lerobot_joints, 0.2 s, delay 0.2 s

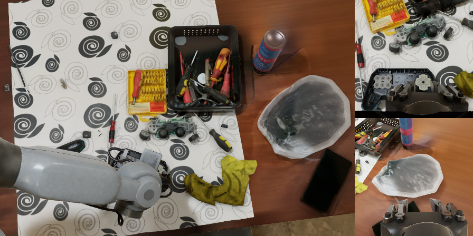R joints 23 -38 -75 122 58 -32 -27, 296 -461 174, 53 19 -83, 36 -93 2, 48. L joints -32 -70 106 -114 -137 2 -48, 338 24 24, 27 -13 -95, -45 -89 0, 34. Camera 164 -5 1172, 26 -4 -96, -14 -99 0
{"right_j1.pos": 22.7, "right_j2.pos": -38.1, "right_j3.pos": -74.9, "right_j4.pos": 122.1, "right_j5.pos": 57.8, "right_j6.pos": -31.7, "right_j7.pos": -27.4, "right_grip.pos": 53, "left_j1.pos": -31.6, "left_j2.pos": -70.4, "left_j3.pos": 106.4, "left_j4.pos": -114.1, "left_j5.pos": -136.6, "left_j6.pos": 1.7, "left_j7.pos": -48.3, "left_grip.pos": 38}

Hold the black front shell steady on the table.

{"right_j1.pos": 22.7, "right_j2.pos": -38.1, "right_j3.pos": -74.9, "right_j4.pos": 122.1, "right_j5.pos": 57.8, "right_j6.pos": -31.7, "right_j7.pos": -27.4, "right_grip.pos": 53, "left_j1.pos": -30.8, "left_j2.pos": -70.5, "left_j3.pos": 106.8, "left_j4.pos": -113.3, "left_j5.pos": -135.9, "left_j6.pos": 1.5, "left_j7.pos": -48.0, "left_grip.pos": 39}
